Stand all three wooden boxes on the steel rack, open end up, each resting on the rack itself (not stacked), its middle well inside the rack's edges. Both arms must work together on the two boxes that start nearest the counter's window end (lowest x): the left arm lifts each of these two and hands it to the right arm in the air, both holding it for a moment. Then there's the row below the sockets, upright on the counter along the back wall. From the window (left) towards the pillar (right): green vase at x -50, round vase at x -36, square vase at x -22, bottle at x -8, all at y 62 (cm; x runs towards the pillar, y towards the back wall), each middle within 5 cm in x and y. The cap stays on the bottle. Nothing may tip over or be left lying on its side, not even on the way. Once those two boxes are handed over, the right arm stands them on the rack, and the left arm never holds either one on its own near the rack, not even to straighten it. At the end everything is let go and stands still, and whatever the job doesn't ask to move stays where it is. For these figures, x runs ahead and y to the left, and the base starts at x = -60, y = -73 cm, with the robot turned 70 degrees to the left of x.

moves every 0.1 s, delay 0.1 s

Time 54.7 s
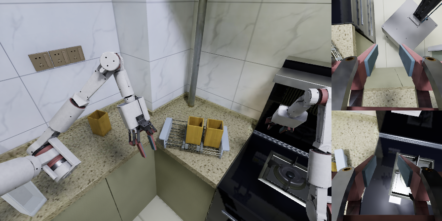C536 R627626390529583548585500448040e615630303 L484615348527592471428500431039e406596335 E500536

B506499479
B506499479
B506499479
B506499479
B506499479
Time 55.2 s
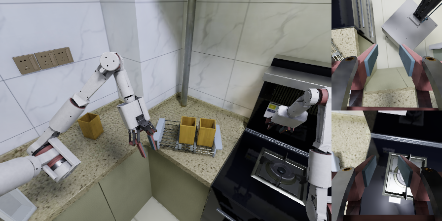C536 R627626390529583548585500448040e615630303 L484615348527592471428500431039e406596335 E500536

B506499479
B506499479
B506499479
B506499479
B506499479
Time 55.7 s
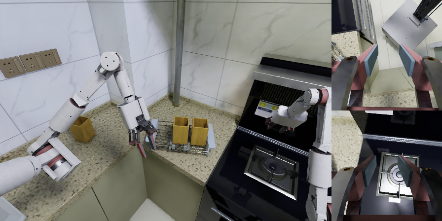C536 R630625386529583548585500448040e618629299 L487614343528592471428500431039e409595330 E500536

B506499479
B505499484
B504499490
B503499494
hold
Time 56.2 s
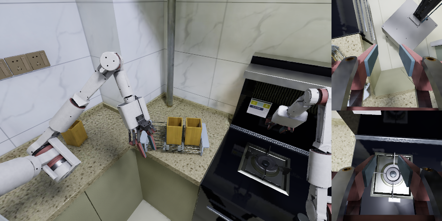C535 R627626387529583548585500448040e615631300 L484615345528592471428500431039e406596331 E503536

hold
hold
hold
E704508
E704508
E657503
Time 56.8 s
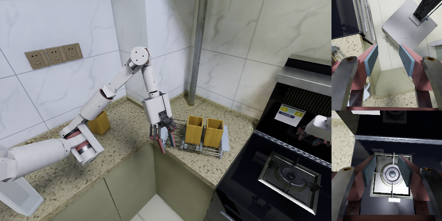C536 R649626365536583543576500436040e623630281 L501615345523592467418500443039e422596344 E515537

E587501
E523501
hold
hold
L503500503500498499500e499501500
